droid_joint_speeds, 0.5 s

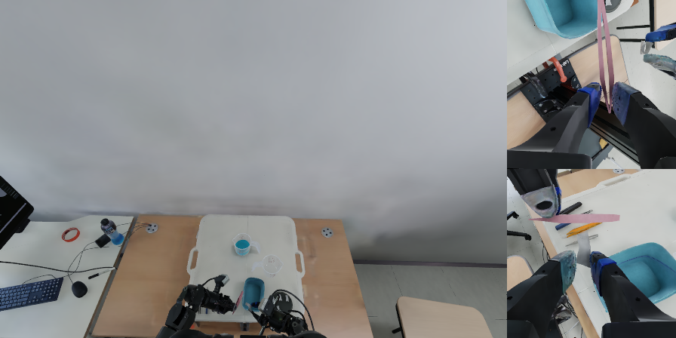R joints -17 34 -27 103 10 28 -1, 198 -7 168, 44 81 -38, 87 -49 -2, 11. L joints 0 -33 14 102 -73 -6 76, 195 61 167, 0 -71 -71, -34 -67 66, 10. Camera -88 14 1238, 70 -1 -72, 1 -100 3

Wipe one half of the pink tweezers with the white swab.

[0.07, 0.01, -0.12, 0.05, 0.04, -0.08, -0.06, 1.00, -0.01, -0.01, 0.02, -0.01, -0.01, 0.00, 0.00, 1.00]
